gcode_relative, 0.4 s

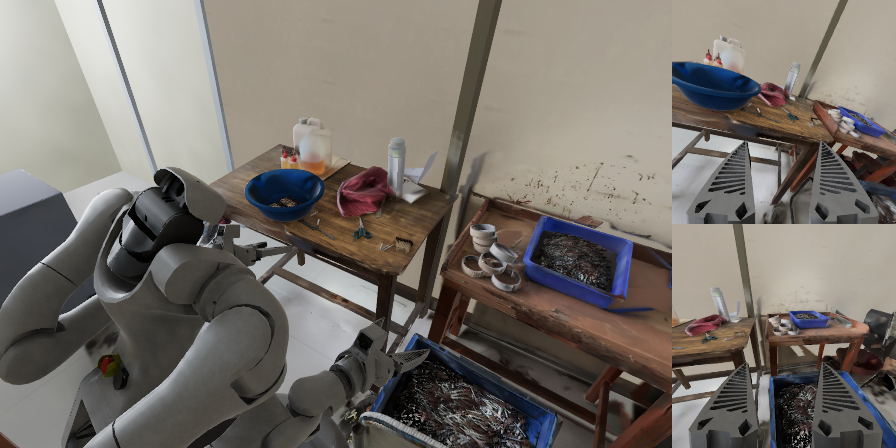R 341 -255 142, 94 1 -34, 1 -100 0, 119. L 346 256 133, 94 0 -35, 12 -94 33, 119. Camera -147 -498 850, 59 57 -58, 70 -72 0

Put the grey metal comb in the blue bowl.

T2 G91 G1 X28.7 Y8.7 Z-6.2 A4.5 B6.3 C-8.5 S60.0
